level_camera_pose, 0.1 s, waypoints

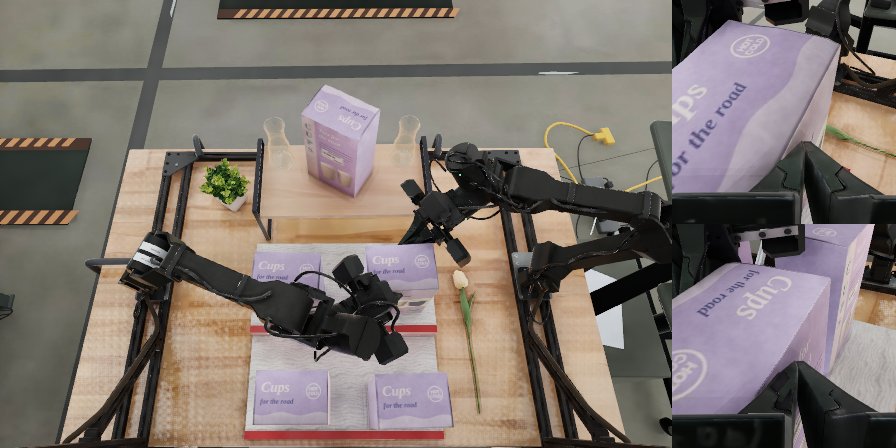R 124 763 304, -79 41 -45, -47 7 88, 0. L 104 766 204, 76 49 42, 45 7 -89, 0. Camera 1023, -1 91 42, 100 1 0
R531691326421541455453507588000 L526692301576549542545507411000

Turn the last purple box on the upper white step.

R531690325421540453452507587000 L526691303575549544547507412000
